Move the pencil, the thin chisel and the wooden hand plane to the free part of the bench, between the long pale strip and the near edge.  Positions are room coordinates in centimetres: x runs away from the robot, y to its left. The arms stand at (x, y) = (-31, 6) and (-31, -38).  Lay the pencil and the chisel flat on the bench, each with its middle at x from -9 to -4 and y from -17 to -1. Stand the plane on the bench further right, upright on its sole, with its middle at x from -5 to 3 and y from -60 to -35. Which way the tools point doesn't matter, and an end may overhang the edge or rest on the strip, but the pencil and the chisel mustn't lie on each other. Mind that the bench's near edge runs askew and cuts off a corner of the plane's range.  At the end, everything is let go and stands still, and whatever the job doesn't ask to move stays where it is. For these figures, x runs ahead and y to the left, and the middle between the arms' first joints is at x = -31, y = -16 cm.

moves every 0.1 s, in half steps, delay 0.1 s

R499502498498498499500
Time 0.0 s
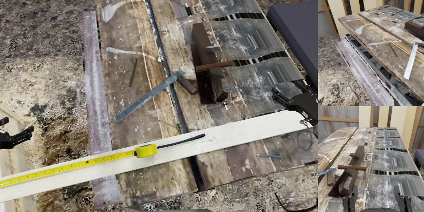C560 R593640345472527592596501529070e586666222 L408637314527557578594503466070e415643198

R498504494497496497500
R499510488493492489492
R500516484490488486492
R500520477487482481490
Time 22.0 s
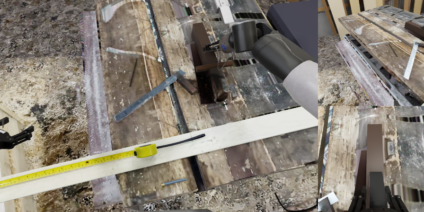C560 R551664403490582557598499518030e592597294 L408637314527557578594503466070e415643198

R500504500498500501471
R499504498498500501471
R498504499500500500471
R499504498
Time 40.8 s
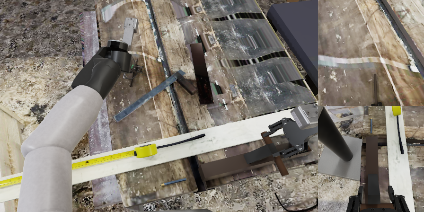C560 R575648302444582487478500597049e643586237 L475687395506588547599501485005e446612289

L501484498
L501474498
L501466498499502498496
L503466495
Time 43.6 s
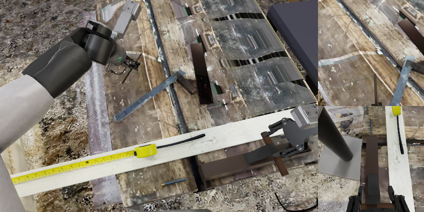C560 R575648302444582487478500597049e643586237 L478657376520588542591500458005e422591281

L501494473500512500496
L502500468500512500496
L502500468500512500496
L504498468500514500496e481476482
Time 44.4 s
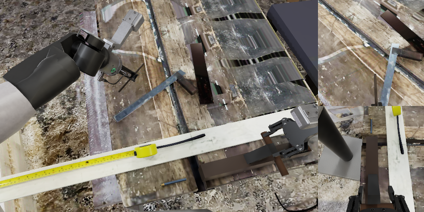C560 R575648302444582487478500597049e643586237 L479656365526588538582500443005e415585274

L502498468500512500496
L502500468500512500496e485480481
L504498468500512500496e487478483
L500498469500512500496
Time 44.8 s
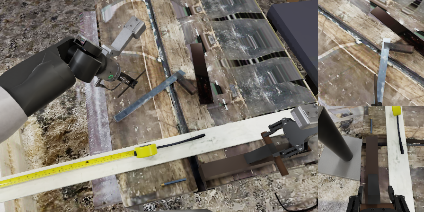C560 R575648302444582487478500597049e643586237 L479657359529589536577500436005e412584272

L500498477502510499496
L502500477500510500496
L505500472499512498496
L504498468499512498496
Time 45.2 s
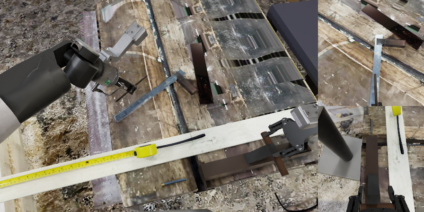C560 R575648302444582487478500597049e643586237 L480657354533588533571500430005e410582269

L502500468500512500496e489484482
L504498468500512500496e490482484
L502498468500512500496
L502498477502510499496
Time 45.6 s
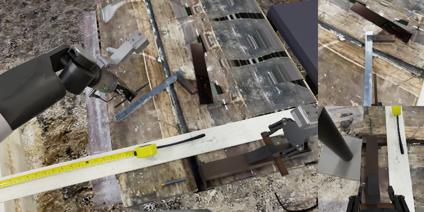C560 R575648302444582487478500597049e643586237 L480657349535589531566500425005e408580266

L502500477502510499496
L504500470500512500496
L504500468500512500496
L504498470499512498496
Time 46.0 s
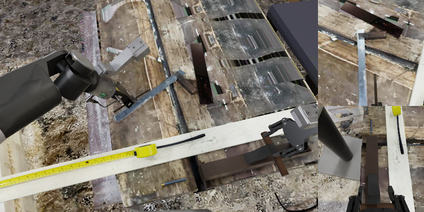C560 R575648302444582487478500597049e643586237 L481658343537589528559501419005e406580263

L504498468499512498496
L504500468500512500496
L504500474500510500496
L504498476500510500496
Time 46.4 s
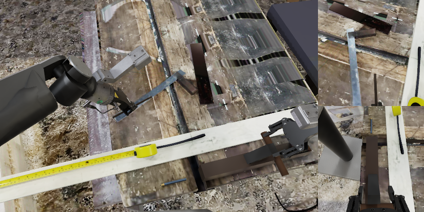C560 R575648302444582487478500597049e643586237 L481658337539589524552500415005e404580260

L503498472500512500496
L504500468499512498496
L504500468499512498496
L504500468500512500496
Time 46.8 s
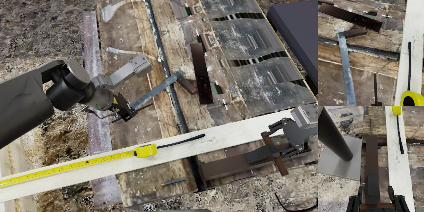C560 R575648302444582487478500597049e643586237 L482658332541589521546500411005e403579258

L504498468502512499496
L504498476501510498496
L504500476499510498496
L503500472500512500496
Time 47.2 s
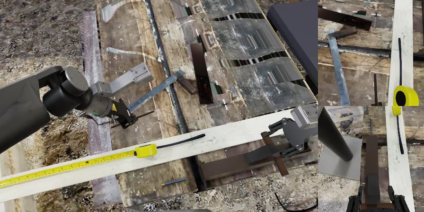C560 R575648302444582487478500597049e643586237 L482658326543588518538500408005e401580255

L504500468500512500496
L506498467500512500496
L506498467499512498496
L504498468499512498496
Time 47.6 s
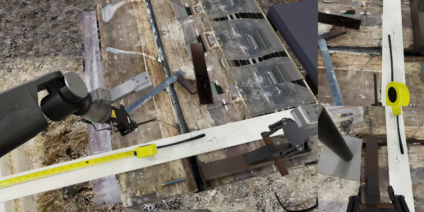C560 R575648302444582487478500597049e643586237 L483659320544588514530500405005e400579253

L502500477500510500496
L504500476500510500496
L505500472502512499496
L506500467499512498496
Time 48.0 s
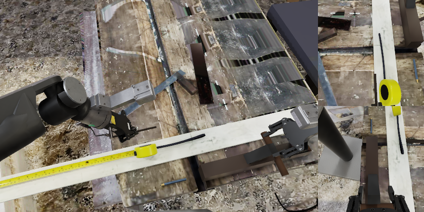C560 R575648302444582487478500597049e643586237 L483659315545589511522500403005e399580251

L505498465499512498496
L504498468500512500496
L504498468500514500496
L504498476500510500496
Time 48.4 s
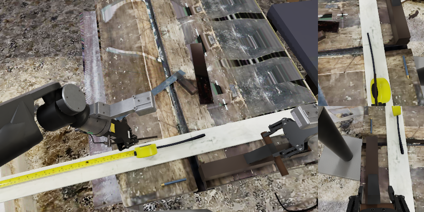C560 R575648302444582487478500597049e643586237 L484659309546589506513500401005e398580249

L504500476499508498496
L504500470501512498496
L504500468500514500496
L506500467500512500496
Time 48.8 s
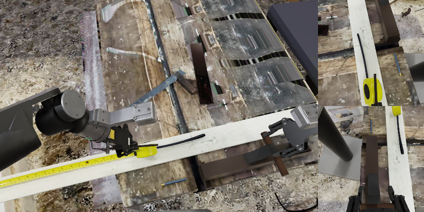C560 R575648302444582487478500597049e643586237 L484660305546589503507500400005e397580247

L506500469500512500496
L505500465499512498496
L504498476501510498496
L504498474499510498496
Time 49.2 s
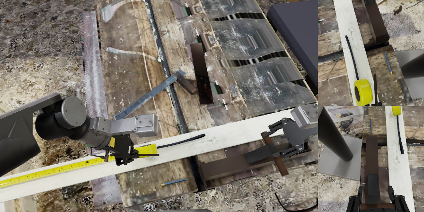C560 R575648302444582487478500597049e643586237 L485660298547588499498500400005e396581245

L505500472500512500496
L504500468500512500496
L504500468500512500496e493516487
L506500467499512498496e493516487
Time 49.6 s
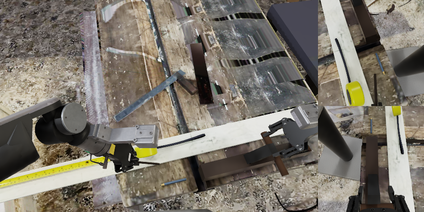C560 R575648302444582487478500597049e643586237 L485660293546589495490500400005e395581243

L508500467499514498496
L504500476499510498496
L505506478500508500496
L504512476502508499496
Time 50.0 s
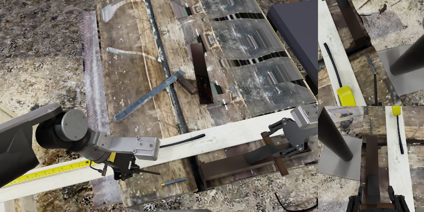C560 R575648302444582487478500597049e643586237 L486661288546589492483500401005e395583242

L505514472499510498496
L504516470499510498496
L503516470500512500496
L505510478498508501496
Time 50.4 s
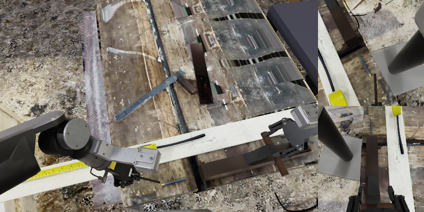C560 R575648302444582487478500597049e643586237 L486664284545589489476501403005e394584241

L503516487
L503524489499504498496e499516502
L503530487e499518502
L505528486499504498496
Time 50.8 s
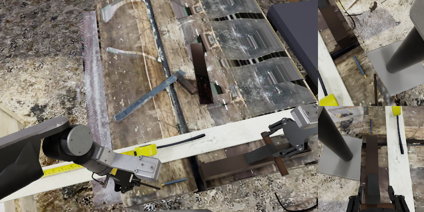C560 R575648302444582487478500597049e643586237 L487668281545588487472500404005e394586242

L503526489
L503528489498504501496
L502528491
L501526496
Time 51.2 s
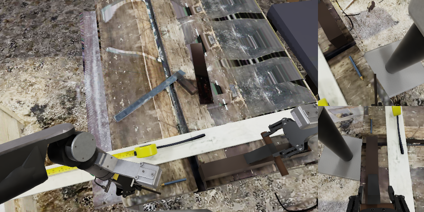C560 R575648302444582487478500597049e643586237 L487673279545588486470500405005e394587243

L499524498
L501522498e499516502
L501520498e499518502
L501516498
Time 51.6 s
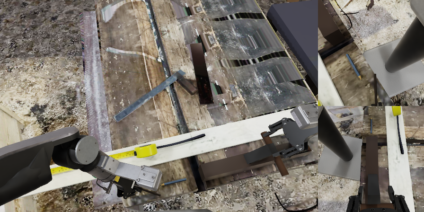C560 R575648302444582487478500597049e643586237 L487678279544589486470500405005e395589245

L501514502
L502512501
L502512499
L501512498
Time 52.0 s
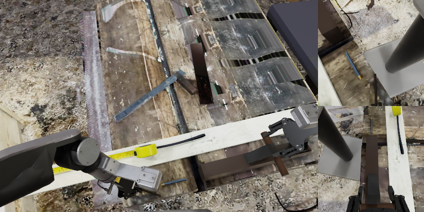C560 R575648302444582487478500597049e643586237 L487681279544588486470500405005e395590246

L500510500
L502510499
L502510499
L501510498
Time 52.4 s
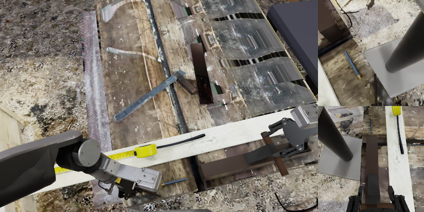C560 R575648302444582487478500597049e643586237 L487683279544588486470500405005e395591246

L499510498
L500510500
L502510499
L502510499
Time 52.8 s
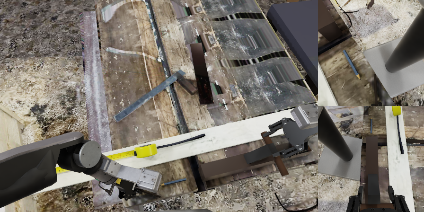C560 R575648302444582487478500597049e643586237 L487685279544588486470500405005e396591247

L501506498
L502506499e499510496
L502506499
hold
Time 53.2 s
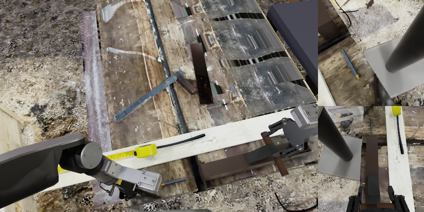C560 R575648302444582487478500597049e643586237 L487687279544588485469500405005e396592248

hold
hold
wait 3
L500500500500500500514
L500498500500500500506
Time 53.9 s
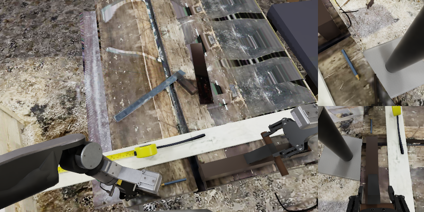C560 R575648302444582487478500597049e643586237 L487687279545588486470500405006e396593247

L500496500500500500506
L500494500
L500484500
L502474499
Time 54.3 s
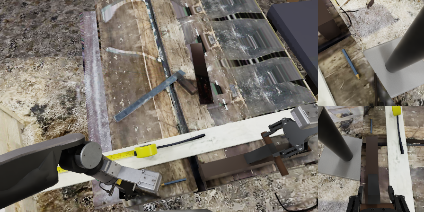C560 R575648302444582487478500597049e643586237 L486686279544589486470499405012e395592247

L502472501
L502472501
L502470499
L504466499
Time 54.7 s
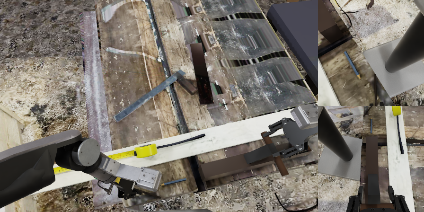C560 R575648302444582487478500597049e643586237 L487681279544589486470499405012e395591245

L502466499
L502468501
L502468501
L502474499
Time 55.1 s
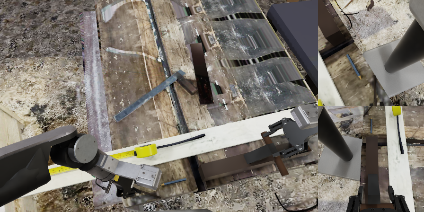C560 R575648302444582487478500597049e643586237 L487674279544588485470499405012e394590243

L502474499
L502472499
L502476499
L502488499
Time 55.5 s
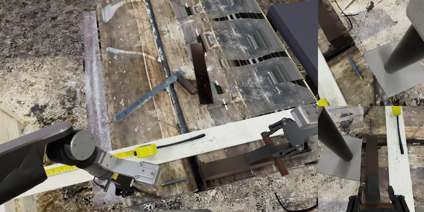C560 R575648302444582487478500597049e643586237 L487670279544588486470500405012e394589241

L501496498
hold
hold
hold
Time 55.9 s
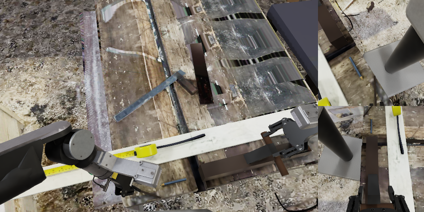C560 R575648302444582487478500597049e643586237 L487670279544588486470500405012e394589241

hold
hold
hold
hold
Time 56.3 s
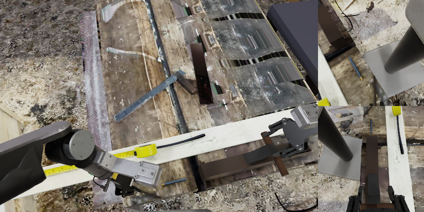C560 R575648302444582487478500597049e643586237 L487669279544588486470500405012e394589241

hold
hold
hold
hold
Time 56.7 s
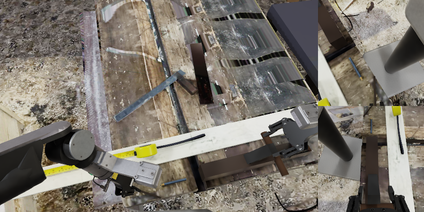C560 R575648302444582487478500597049e643586237 L487669279544588486470500405012e394589241

hold
hold
hold
hold
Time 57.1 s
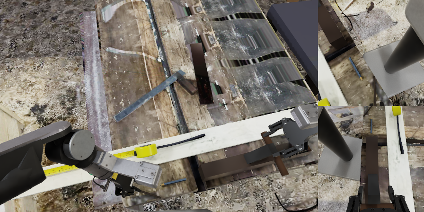C560 R575648302444582487478500597049e643586237 L487669279544588486470500405012e394589241

done
